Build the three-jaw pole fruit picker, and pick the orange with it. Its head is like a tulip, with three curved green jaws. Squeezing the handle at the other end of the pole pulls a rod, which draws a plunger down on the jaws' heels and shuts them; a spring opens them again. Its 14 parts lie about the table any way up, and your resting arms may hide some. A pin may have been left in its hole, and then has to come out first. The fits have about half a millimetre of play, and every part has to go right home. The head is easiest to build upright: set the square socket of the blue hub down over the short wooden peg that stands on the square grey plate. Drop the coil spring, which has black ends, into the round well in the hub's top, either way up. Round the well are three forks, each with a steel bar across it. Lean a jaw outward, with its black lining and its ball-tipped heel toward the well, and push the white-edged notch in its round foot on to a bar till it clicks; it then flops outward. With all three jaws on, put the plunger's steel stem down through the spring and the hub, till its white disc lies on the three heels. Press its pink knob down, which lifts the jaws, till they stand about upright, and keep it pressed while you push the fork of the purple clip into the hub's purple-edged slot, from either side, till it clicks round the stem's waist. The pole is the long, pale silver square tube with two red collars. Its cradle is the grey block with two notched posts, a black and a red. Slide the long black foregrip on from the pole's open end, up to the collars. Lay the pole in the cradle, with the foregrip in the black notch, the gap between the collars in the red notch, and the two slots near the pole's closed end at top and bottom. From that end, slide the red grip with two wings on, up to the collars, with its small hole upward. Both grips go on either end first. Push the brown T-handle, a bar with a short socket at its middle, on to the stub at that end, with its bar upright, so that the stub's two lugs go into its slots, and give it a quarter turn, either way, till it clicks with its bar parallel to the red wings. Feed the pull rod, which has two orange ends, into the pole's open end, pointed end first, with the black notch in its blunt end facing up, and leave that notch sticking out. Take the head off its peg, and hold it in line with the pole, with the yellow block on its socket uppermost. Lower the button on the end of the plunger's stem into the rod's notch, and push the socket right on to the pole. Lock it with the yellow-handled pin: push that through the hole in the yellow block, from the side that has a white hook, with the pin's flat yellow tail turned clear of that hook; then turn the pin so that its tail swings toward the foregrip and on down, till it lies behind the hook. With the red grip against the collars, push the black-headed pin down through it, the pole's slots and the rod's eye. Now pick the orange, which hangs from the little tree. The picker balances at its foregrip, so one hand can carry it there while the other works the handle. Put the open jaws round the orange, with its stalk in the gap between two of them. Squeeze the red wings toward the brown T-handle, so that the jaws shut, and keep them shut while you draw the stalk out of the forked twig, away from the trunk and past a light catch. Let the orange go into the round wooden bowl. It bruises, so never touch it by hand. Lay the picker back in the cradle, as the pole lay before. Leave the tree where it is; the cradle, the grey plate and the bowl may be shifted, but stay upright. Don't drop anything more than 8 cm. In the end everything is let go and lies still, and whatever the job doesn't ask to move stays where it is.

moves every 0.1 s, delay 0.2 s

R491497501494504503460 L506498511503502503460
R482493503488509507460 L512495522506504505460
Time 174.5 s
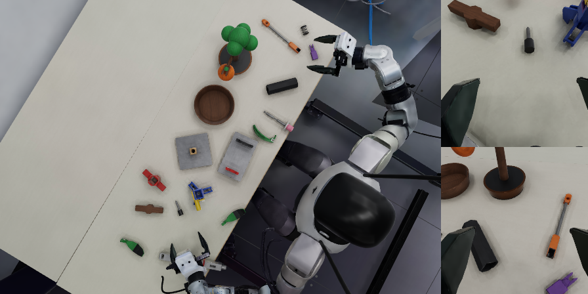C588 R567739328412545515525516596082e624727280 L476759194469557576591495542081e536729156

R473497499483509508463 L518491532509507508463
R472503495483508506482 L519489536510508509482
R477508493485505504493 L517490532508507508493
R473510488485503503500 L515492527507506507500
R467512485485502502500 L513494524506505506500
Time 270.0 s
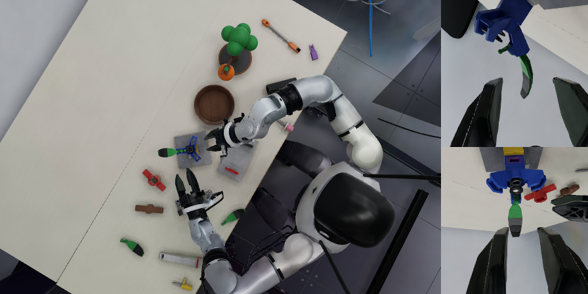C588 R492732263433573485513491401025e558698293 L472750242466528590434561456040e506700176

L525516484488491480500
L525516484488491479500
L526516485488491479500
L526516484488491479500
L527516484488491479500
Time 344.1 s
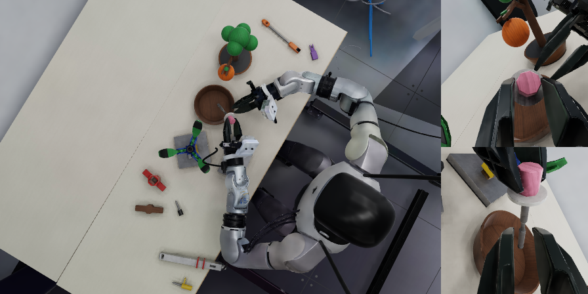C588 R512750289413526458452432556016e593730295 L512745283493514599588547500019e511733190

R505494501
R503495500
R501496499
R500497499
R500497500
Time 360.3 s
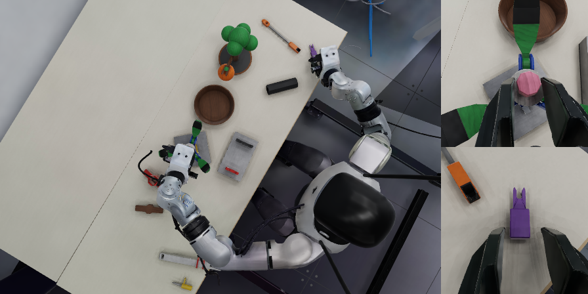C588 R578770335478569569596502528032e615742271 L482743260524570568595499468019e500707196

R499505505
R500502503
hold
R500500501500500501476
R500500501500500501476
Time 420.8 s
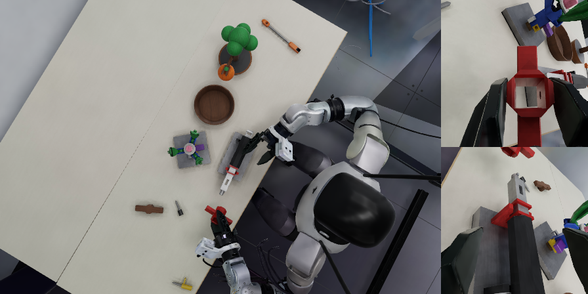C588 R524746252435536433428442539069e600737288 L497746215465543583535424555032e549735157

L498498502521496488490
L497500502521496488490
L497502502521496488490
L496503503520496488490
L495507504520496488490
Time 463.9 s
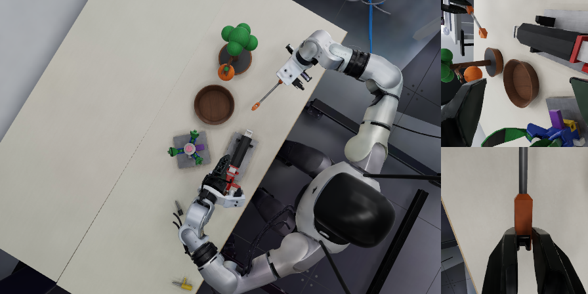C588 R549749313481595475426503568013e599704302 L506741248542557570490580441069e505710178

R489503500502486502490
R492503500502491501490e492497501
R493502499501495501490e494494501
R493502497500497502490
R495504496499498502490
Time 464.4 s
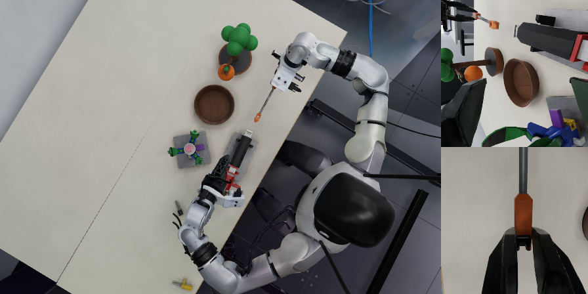C588 R544752312486595473414501550013e594708303 L506741248542557570490580441069e505710178

R493502496500497502490
R492501497500497502490
R493500499500497502490
R495498501
R496496502e499494501
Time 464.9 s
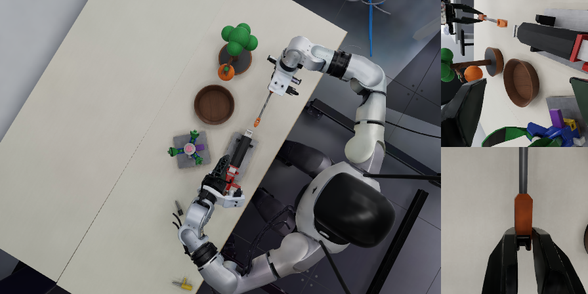C588 R543755309488595472411502546013e592708303 L506741248542557570490580441069e505710178

R497496502e500493501
R497496501
R498497501
R497495502500502503490
R496495502
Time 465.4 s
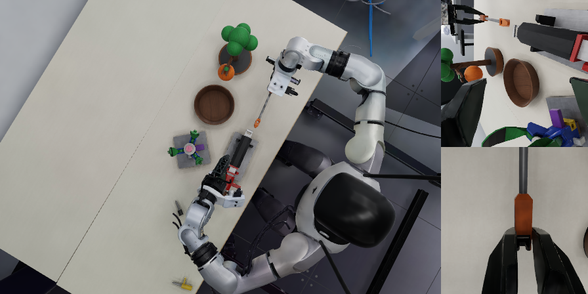C588 R543755309489595472410502544013e591707303 L506741248542557570490580441069e505710178

R497496500
R499499499
hold
hold
hold
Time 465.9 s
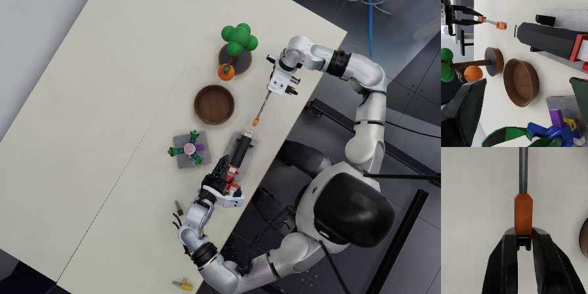C588 R542754310486595472411500546013e591706303 L506741248542557570490580441069e505710178

hold
R498501499502499498490
R495502498504499497490
R495504498506498495490
R496507497506498494490
R498505498504499496490
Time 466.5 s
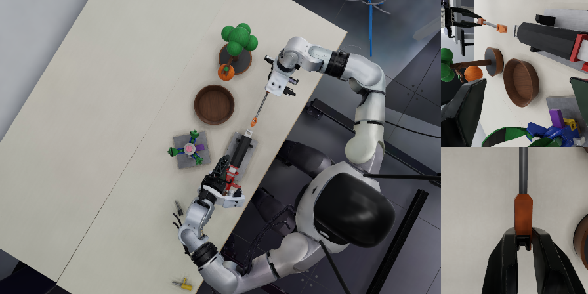C588 R540754309486596474411499545013e590706303 L506741248542557570490580441069e505710178

R501504499502499497490
R502503500
R502502500
R501502500e499495500
R501502500
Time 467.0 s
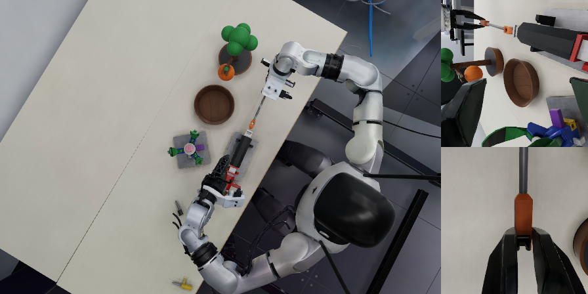C588 R539755308490597478410501544013e588707303 L506741248542557570490580441069e505710178

R501502500
R502502500
hold
hold
hold
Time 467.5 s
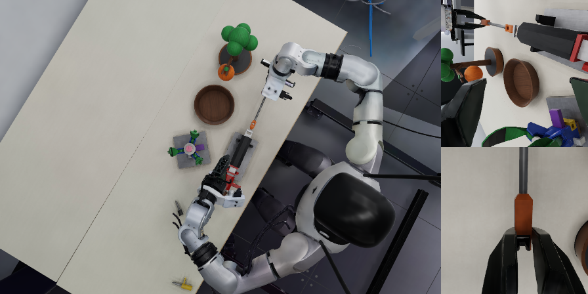C588 R539755308492597478410502543013e588706303 L506741248542557570490580441069e505710178

hold
hold
hold
hold
hold
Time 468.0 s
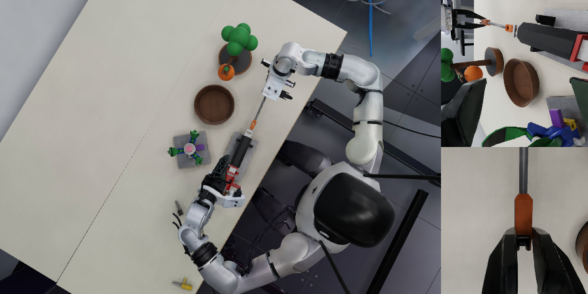C588 R540755308492597478410502543013e588706303 L506741248542557570490580441069e505710178

hold
R500500502500500498490
R499500500
R499501498
R499501494
R498501492
R498501493
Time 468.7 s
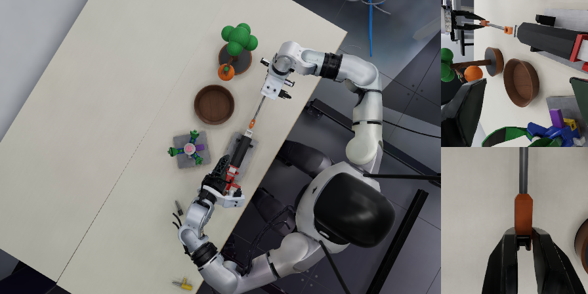C588 R539755309492597478411503545013e587705303 L506741248542557570490580441069e505710178

R497501493e497494500
R496501492e497493500
R498502490
R500504490
R499502493
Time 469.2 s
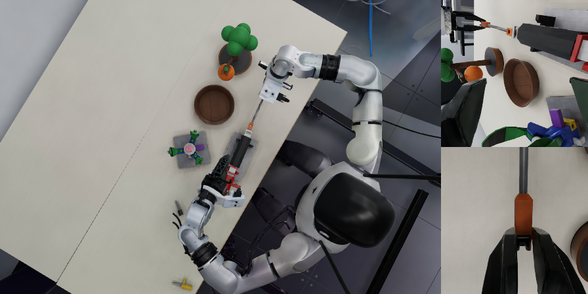C588 R538755306492597479410502544013e586704303 L506741248542557570490580441069e505710178

R497501493
R497500492
R497500493
R498500495
R499501497
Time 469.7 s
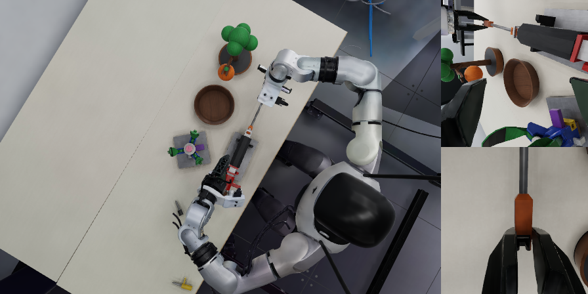C588 R537755304493597479411503544013e586704303 L506741248542557570490580441069e505710178

R499501497
R499501497
R500501497
hold
hold
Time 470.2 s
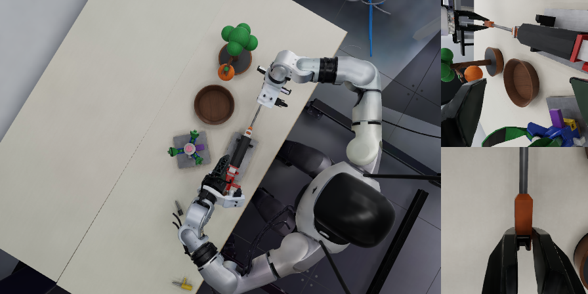C588 R537755303493597479410503544013e586704303 L506741248542557570490580441069e505710178

hold
R494500487
R488500473
R486500467
R489500471
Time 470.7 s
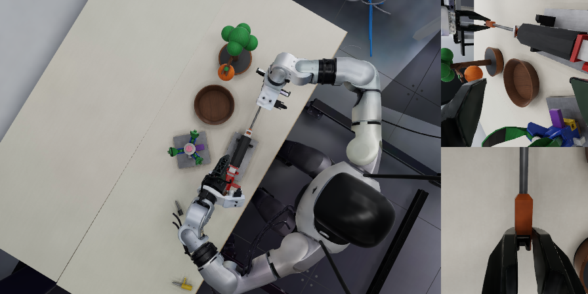C588 R536755300493597478410503544013e585704303 L506741248542557570490580441069e505710178

R491500477
R494499487
R495499490
R495499490
R494500488
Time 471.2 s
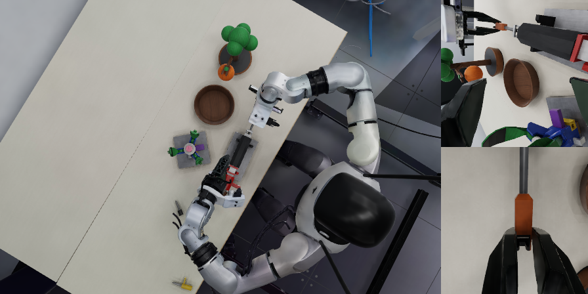C588 R531756289493597478410504544013e579705303 L506741248542557570490580441069e505710178

R495500491
R496499492
R496499493
R496499493
R496500493
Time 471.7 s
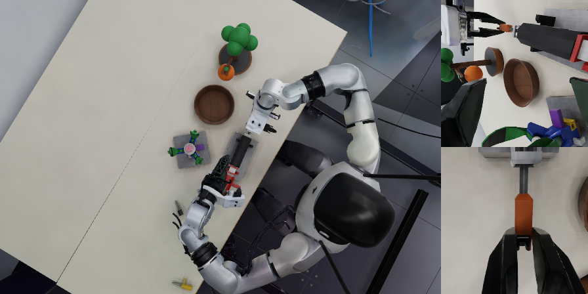C588 R529756285494597478410504544012e577706302 L506741248542557570490580441069e505710178

R497499495
R498499498
hold
hold
hold
